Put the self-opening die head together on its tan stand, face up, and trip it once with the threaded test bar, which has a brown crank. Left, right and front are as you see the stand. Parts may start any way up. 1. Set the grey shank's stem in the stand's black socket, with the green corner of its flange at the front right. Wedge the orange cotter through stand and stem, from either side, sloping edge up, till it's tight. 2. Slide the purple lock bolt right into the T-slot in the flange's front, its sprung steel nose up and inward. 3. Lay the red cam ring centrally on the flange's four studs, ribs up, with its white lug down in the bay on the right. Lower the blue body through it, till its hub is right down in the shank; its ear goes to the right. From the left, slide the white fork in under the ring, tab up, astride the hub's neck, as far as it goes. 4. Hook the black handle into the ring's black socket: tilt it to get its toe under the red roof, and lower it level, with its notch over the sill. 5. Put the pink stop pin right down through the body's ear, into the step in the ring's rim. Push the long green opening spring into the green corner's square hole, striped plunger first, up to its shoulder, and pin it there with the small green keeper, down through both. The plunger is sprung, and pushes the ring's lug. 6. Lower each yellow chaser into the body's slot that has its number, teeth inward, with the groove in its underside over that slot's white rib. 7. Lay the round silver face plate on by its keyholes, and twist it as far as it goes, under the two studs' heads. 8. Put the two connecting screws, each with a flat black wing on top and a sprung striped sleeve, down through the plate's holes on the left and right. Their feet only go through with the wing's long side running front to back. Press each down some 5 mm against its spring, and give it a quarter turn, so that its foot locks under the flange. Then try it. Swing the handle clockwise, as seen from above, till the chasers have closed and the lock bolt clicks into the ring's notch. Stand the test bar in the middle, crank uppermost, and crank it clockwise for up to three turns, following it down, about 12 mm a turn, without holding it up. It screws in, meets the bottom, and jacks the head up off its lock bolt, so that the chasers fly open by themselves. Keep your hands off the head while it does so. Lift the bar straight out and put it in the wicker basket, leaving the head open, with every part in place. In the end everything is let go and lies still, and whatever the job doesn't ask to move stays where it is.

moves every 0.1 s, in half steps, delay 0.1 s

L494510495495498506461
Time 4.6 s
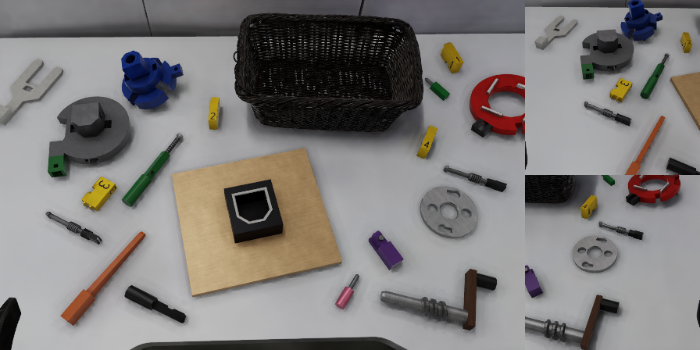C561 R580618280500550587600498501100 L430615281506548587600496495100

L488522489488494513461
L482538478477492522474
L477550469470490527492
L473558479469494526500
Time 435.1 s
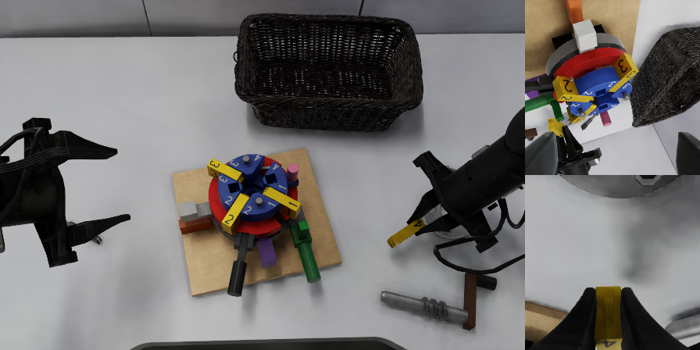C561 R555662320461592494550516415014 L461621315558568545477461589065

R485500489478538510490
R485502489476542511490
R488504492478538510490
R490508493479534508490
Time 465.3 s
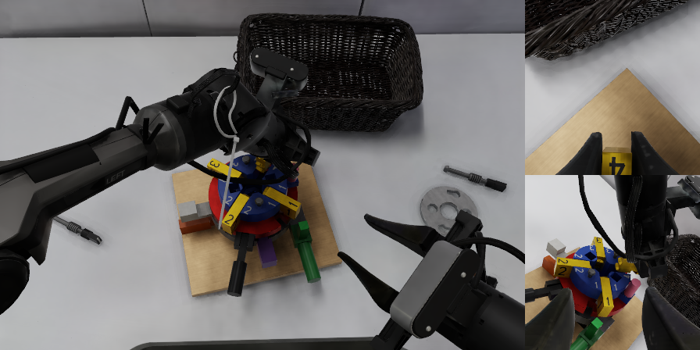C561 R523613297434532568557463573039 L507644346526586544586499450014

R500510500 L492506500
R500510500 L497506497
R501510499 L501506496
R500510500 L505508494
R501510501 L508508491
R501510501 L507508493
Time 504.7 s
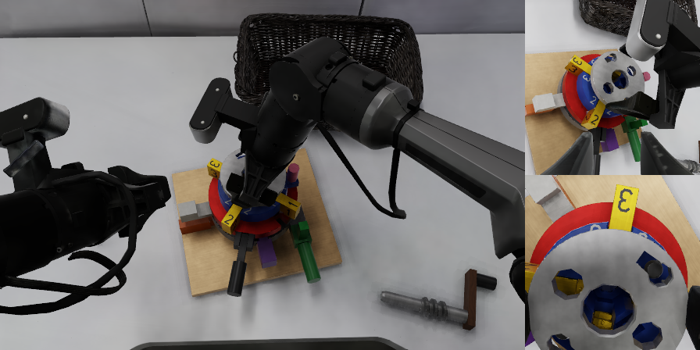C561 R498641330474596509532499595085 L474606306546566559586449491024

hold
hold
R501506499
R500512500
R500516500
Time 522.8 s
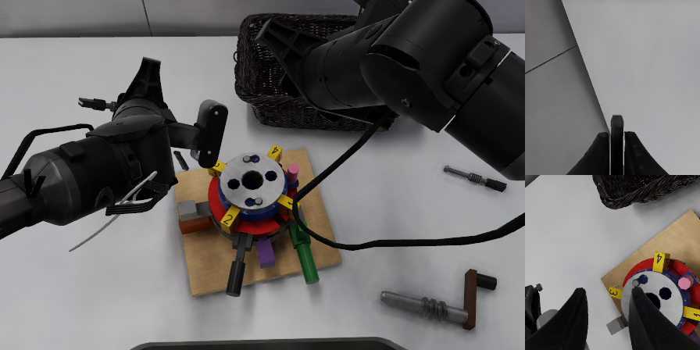C561 R510601334472579555582550471024 L463629347481566572468566432006

R502498504504492496500 L534486501499536537494
R502498504505492494500 L534486501499536537494
R500498503505492494500 L534484501501536538494
R500498503504492496500 L534484501501536538494
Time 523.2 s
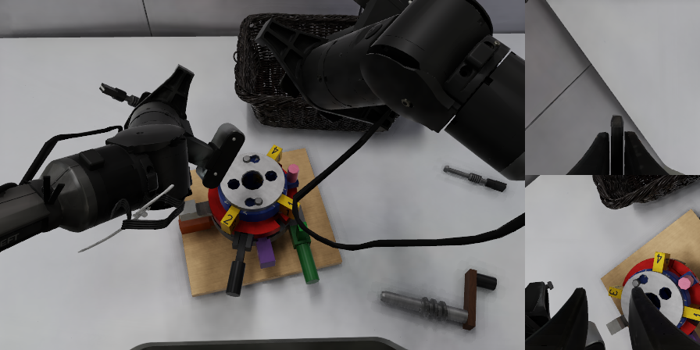C561 R510601334472579555582550471024 L468629347483564575443555440006

R500498503504492496500 L535484500501536538494
R500498503505492494500 L535484500501534538494
R500498503505492494500 L535484500502534540494
R500498503504492496500 L534484498502534540494
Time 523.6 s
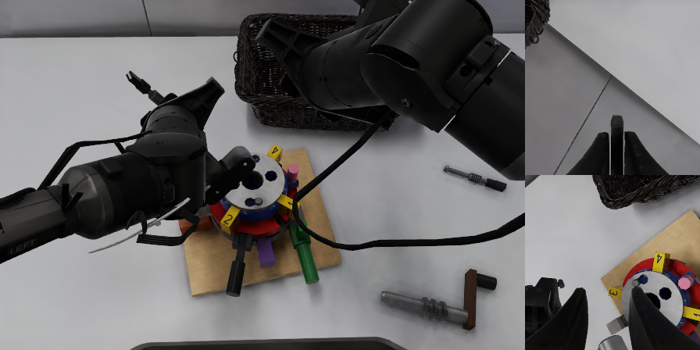C561 R510601334472579555582550471024 L474628347486562577422541453006

R502498504504492496500 L534484498502534540494
R503498503505492494500 L532484497503532538494
R500498503505492494500 L530484497505528534494
R500498503504492496500 L525484499504524528494
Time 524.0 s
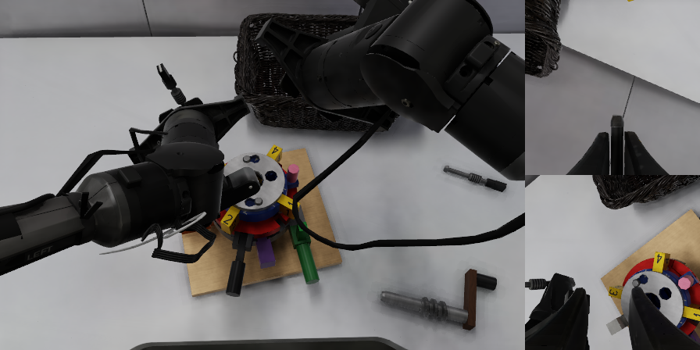C561 R510601334472579555582550471024 L479628346488560579408523469006

R500498503504492496500 L523484499504520525494
R502498504505492494500 L520484499504518522494
R500498503505492494500 L520484499504518522494
R500498503504492496500 L518484498504516522494
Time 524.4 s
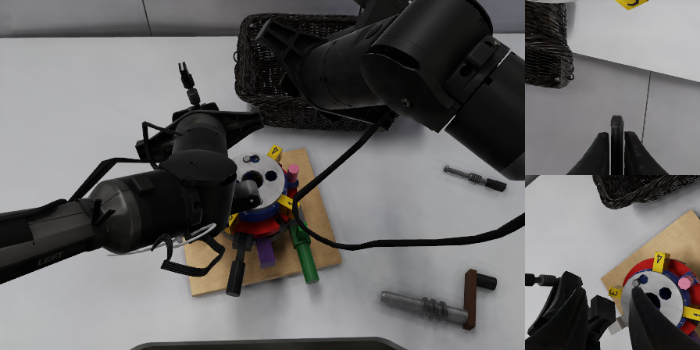C561 R510601334472579555582550471024 L482628345490558581403512479006

R500498503504492496500 L513484501504510514494
R502498504505492494500 L507486501503504508494
R500498503505492494500 L503486503
R500498503504492496500 L503486503
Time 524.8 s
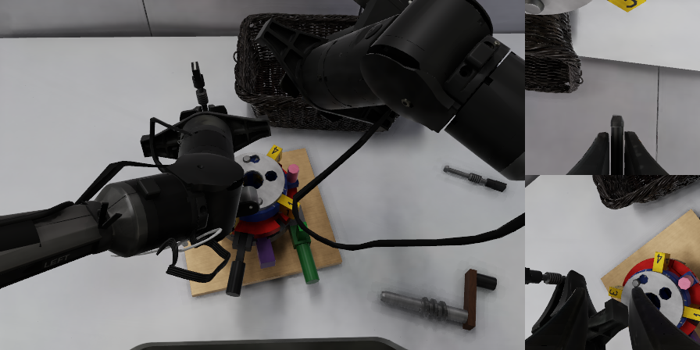C561 R510601334472579555582550471024 L484628345490558581402506484006

R500498503504492496500 L504486501
R502498504505492494500 L503486500
R500498503505492494500 L503486500
R500498503504492496500 L501486501
R500498503504492496500 L501486501
R503498503505492494500 L501486501
R500498503505492494500 L501486501
R500498503504492496500 L501486501
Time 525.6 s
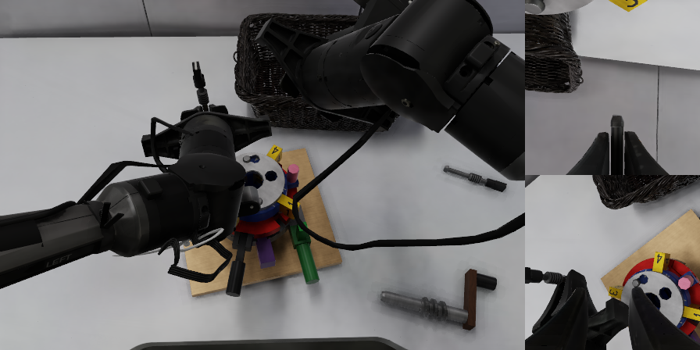C561 R510601334472579555582550471024 L484628345490558581402506484006

R500498503504492496500 L501488501
R502498504505492494500 L500492500
R500498503505492494500 L500496500
R500498503504492496500
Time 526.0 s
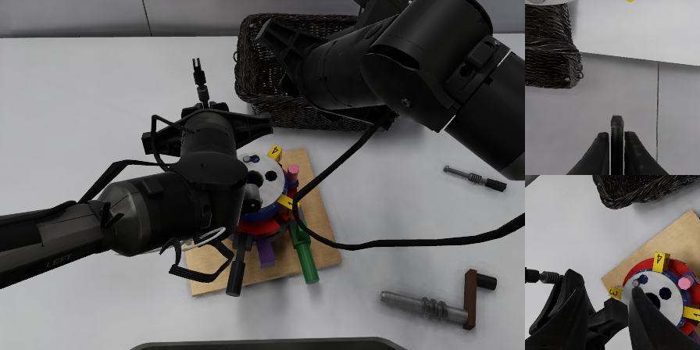C561 R510601334472579555582550471024 L484627346490557582402506484006

R500498503504492496500
R500498503505492494500 L511496497502512513494
R500498503505492494500 L524496495503522524494
R500498503504492496500 L532496491503530535494
R502498504504492496500 L535498491502532540494
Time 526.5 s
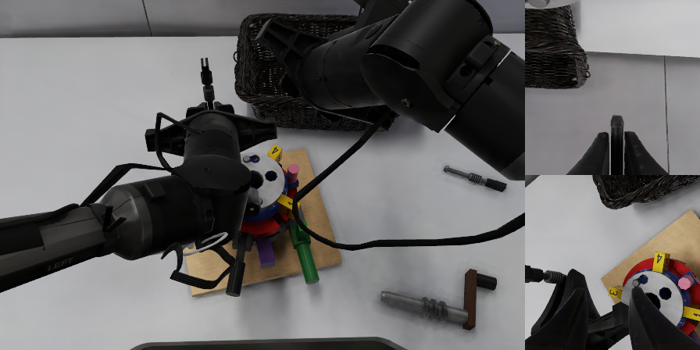C561 R510601334472579555582550471024 L487626345492555583400496493006

R502498504505492494500 L535498491504532541494
R500498503505492494500 L534498493505532542494
R500498503504492496500 L531498493505530539494
R500498503504492496500 L528498493505526534494
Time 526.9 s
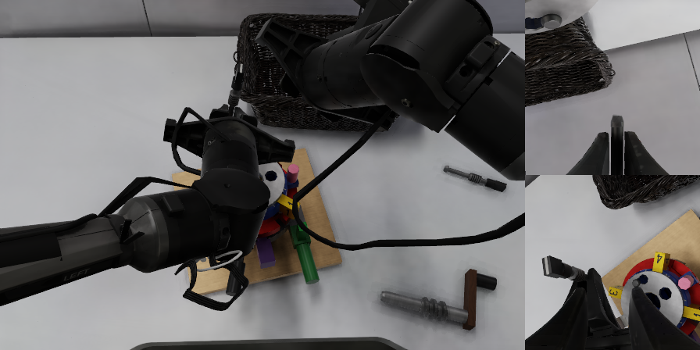C561 R510601334472579555582550471024 L493626343496552585404474511006

R500498503505492494500 L522498493503520527494
R500498503505492494500 L519498493504516522494
R500498503504492496500 L517498493504514522494
R502498504504492496500 L514500496504514520494
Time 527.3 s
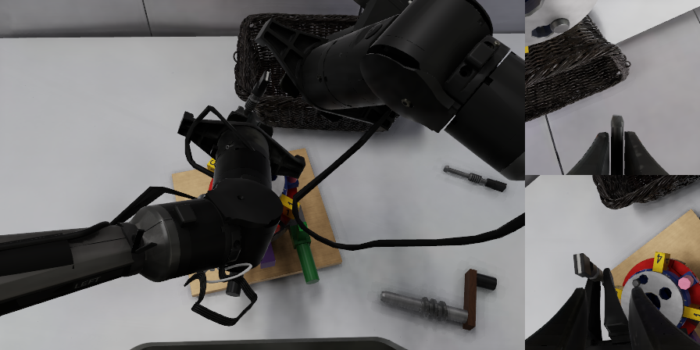C561 R510601334472579555582550471024 L496625342498550587410461520006

R503498503505492494500 L514500496502512518494
R500498503505492494500 L514500496504512517494
R500498503504492496500 L510502498502508513494
R500498503504492496500 L504500498502506507494
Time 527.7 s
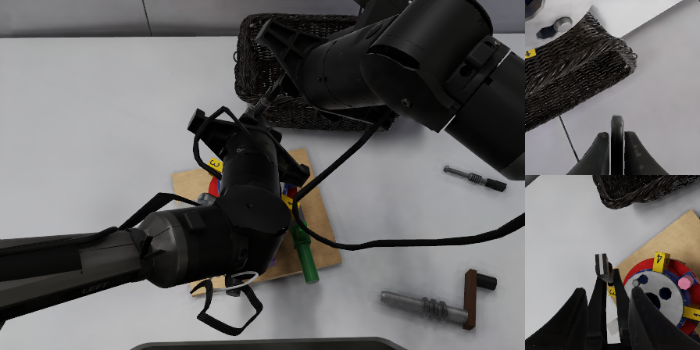C561 R510601334472579555582550471024 L498625341499549587415454525006

R502498504505492494500
R500498503505492494500
R500498503504492496500
R500498503504492496500
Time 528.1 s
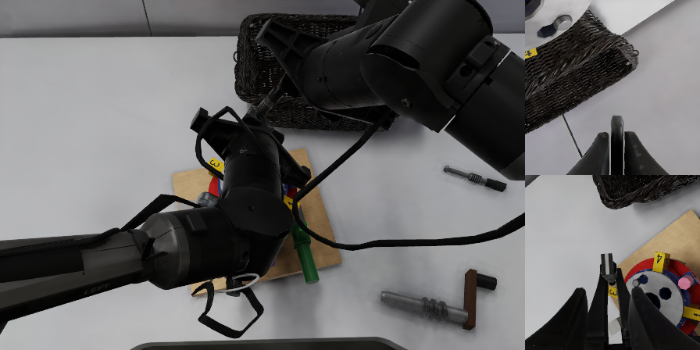C561 R510601334472579555582550471024 L498625341499548588416452526006

R500498503505492494500
R500498503505492494500
R500498503504492496500
R502498504504492496500
R502498504505492494500
R500498503505492494500
R500498503504492496500
R502498504504492496500
R502498504505492494500
R500498503505492494500
R500498503504492496500
R500498503504492496500
R500498503505492494500
R500498503505492494500
R500498503504492496500
R503498503504492496500
R502498504505492494500
R500498503505492494500
R500498503504492496500
R502498504504492496500
R502498504505492494500
R500498503505492494500
R500498503504492496500
R500498503504492496500
R500498503505492494500
R498512514505494494500
R496522526507494493500
R496522526507494493500
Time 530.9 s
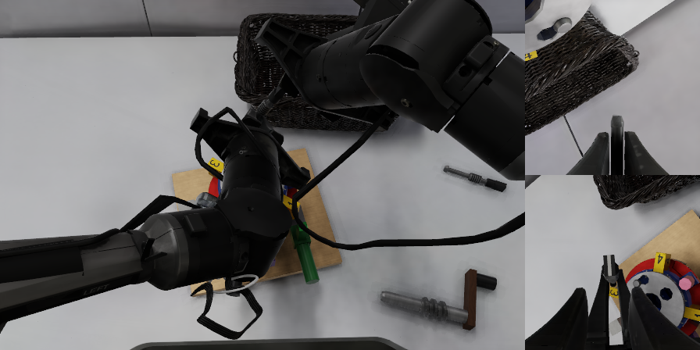C561 R509601335472578555581550471024 L498625341500548588416452526006

R496526526507494493500
R497524524505494494500
R497522524505494494500
R500516518505492494500
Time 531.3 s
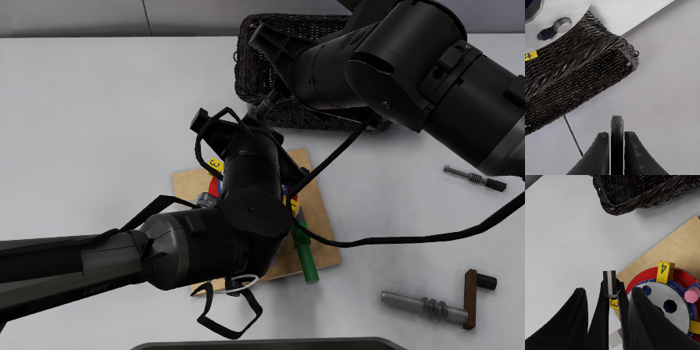C561 R508605338472578556582550471024 L498625341500548588416452526006

R499514516505492494500
R499514516505492494500
R498514514504492493500
R498516514504492493500
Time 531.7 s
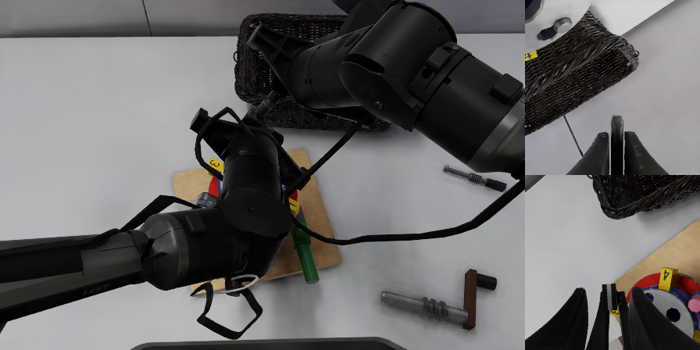C561 R508608340472578556582550471024 L498625341500548588416452526006

R498516514504492493500
R499510513505492494500
R500506508505492494500
R502504507504492493500
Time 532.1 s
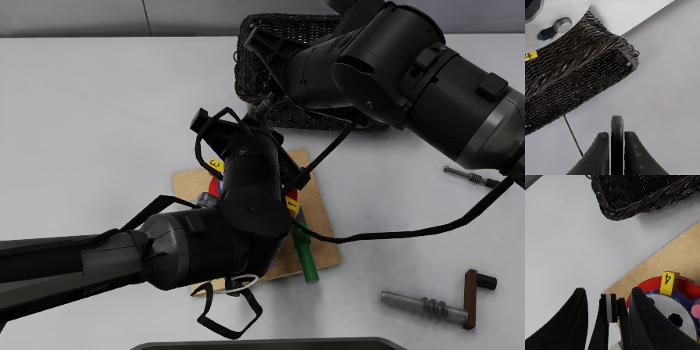C561 R507609341472578556582550471024 L498625341500548588416452526006

R503502506504492493500
R503502506504492493500
R503500506505492494500
R503500506505492494500
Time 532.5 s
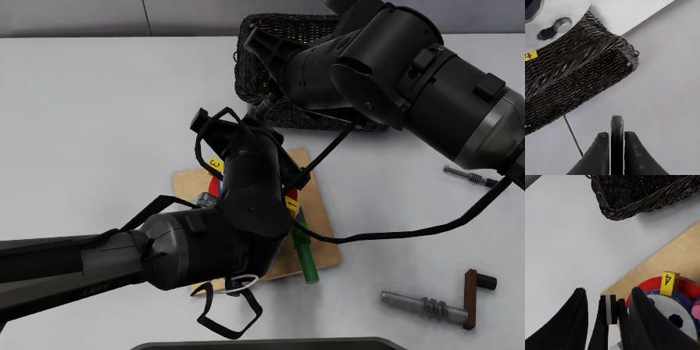C561 R507610341472578556582550471024 L498625341500548588416452526006

R503500506504492493500
R503500506504492493500
R503500506504492493500
R503500506504492493500
R504500504504492493500
R504500504505492494500
R504498504505492494500
R503498503504492493476
R504498504505492494476
R504498504505492494489
R504498504505492494493
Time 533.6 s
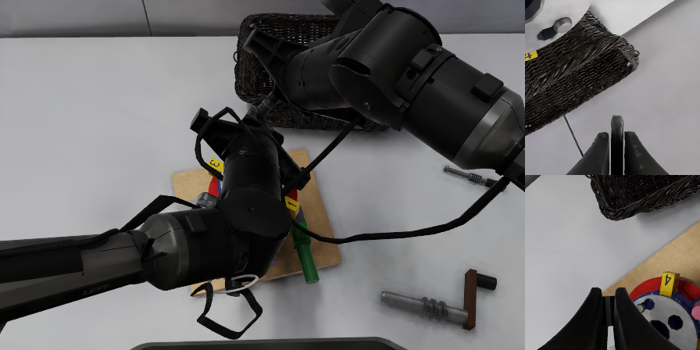C561 R507610341472578556582550471008 L498625341500548588416452526006

R503498506505494494493
R504498504505494494493
R504498504505494494493
R504498504504492493493
R503498503505492494493
R504498504505492494493
R504498504505494494493
R504498504505494494493
R503498503505494494493
R503498503505492494493
R504498504504492493493
R504498504505494494493
R504498504505494494493
R503498503504494496493
R504498504505492494493
R503498503505492494493 L500500500500498500515
R503498503505494494493 L500500500500498500515
R504498504504494496493 L500500500500498500512
R503496506504494496493
